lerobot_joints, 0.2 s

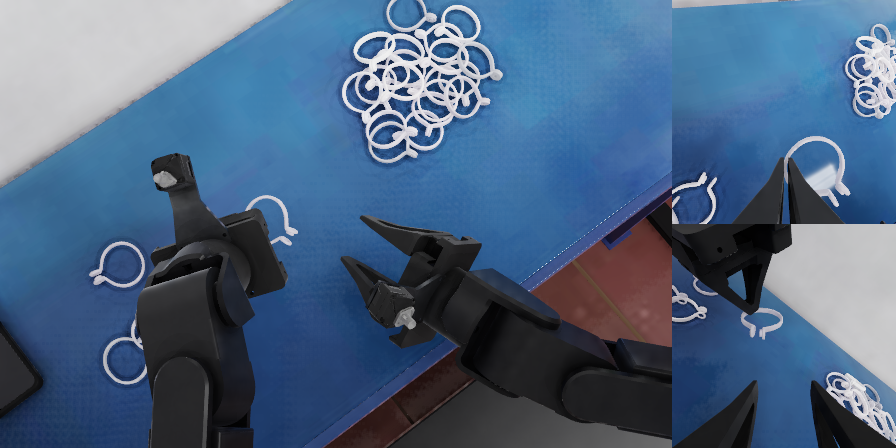R joints 6 6 43 -98 29 -16 29, 470 7 97, 92 24 -32, 38 -79 48, 40. L joints 20 -24 -39 94 48 15 -57, 549 88 82, 40 -46 -80, -37 -87 31, 3. Torso joints 40. Base. Camera 328 143 885, 21 -15 -97, -59 -80 0
{"right_j1.pos": 6.0, "right_j2.pos": 6.3, "right_j3.pos": 42.7, "right_j4.pos": -97.8, "right_j5.pos": 29.3, "right_j6.pos": -15.5, "right_j7.pos": 29.3, "right_grip.pos": 40, "left_j1.pos": 19.7, "left_j2.pos": -23.9, "left_j3.pos": -39.4, "left_j4.pos": 94.3, "left_j5.pos": 48.3, "left_j6.pos": 15.2, "left_j7.pos": -57.1, "left_grip.pos": 3, "t1.pos": 40.0, "forward.pos": 0.0, "left.pos": 0.0, "turn_left.pos": 0.0}

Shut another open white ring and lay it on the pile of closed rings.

{"right_j1.pos": 5.6, "right_j2.pos": 6.0, "right_j3.pos": 42.7, "right_j4.pos": -97.3, "right_j5.pos": 29.3, "right_j6.pos": -15.5, "right_j7.pos": 29.1, "right_grip.pos": 40, "left_j1.pos": 19.1, "left_j2.pos": -23.1, "left_j3.pos": -39.4, "left_j4.pos": 95.3, "left_j5.pos": 47.7, "left_j6.pos": 16.7, "left_j7.pos": -57.1, "left_grip.pos": 0, "t1.pos": 40.0, "forward.pos": 0.0, "left.pos": 0.0, "turn_left.pos": 0.0}
